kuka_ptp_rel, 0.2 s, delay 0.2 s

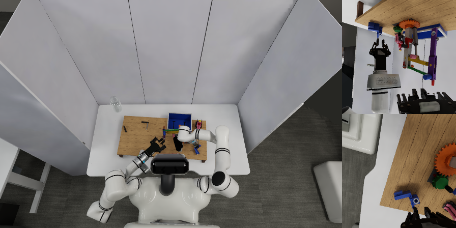R joints 69 94 -148 -81 -119 -93 150, 343 -197 174, 15 -36 -92, 96 28 4, 20. L joints 24 -108 121 101 45 35 121, 306 42 316, 69 -72 -2, 72 69 -11, 14. Camera -162 13 1510, 48 -2 -87, -1 -100 2

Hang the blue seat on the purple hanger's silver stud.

R: PTP_REL {A1 -0.41, A2 -0.31, A3 -0.95, A4 -2.03, A5 -0.90, A6 0.05, A7 -0.29}
R: GRIP(19.6)
L: GRIP(14.0)
